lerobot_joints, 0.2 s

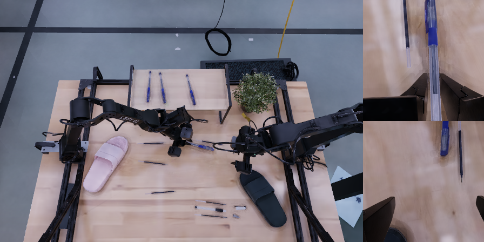R joints 8 68 41 -39 8 18, -12 -195 102, 9 41 -91, 98 -20 1, 80. L joints 14 118 66 -2 16 24, 56 -22 27, -15 -61 -77, -96 28 -4, 9. Camera -300 20 1051, 41 -1 -91, 0 -100 1
{"right_j1.pos": 8.3, "right_j2.pos": 68.4, "right_j3.pos": 40.6, "right_j4.pos": -39.1, "right_j5.pos": 8.4, "right_j6.pos": 17.5, "right_grip.pos": 100, "left_j1.pos": 13.6, "left_j2.pos": 118.3, "left_j3.pos": 66.2, "left_j4.pos": -2.1, "left_j5.pos": 16.2, "left_j6.pos": 24.2, "left_grip.pos": 11}

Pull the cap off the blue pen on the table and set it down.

{"right_j1.pos": 8.3, "right_j2.pos": 68.4, "right_j3.pos": 40.6, "right_j4.pos": -39.1, "right_j5.pos": 8.4, "right_j6.pos": 17.5, "right_grip.pos": 100, "left_j1.pos": 12.3, "left_j2.pos": 118.9, "left_j3.pos": 67.9, "left_j4.pos": -3.1, "left_j5.pos": 15.0, "left_j6.pos": 22.3, "left_grip.pos": 0}
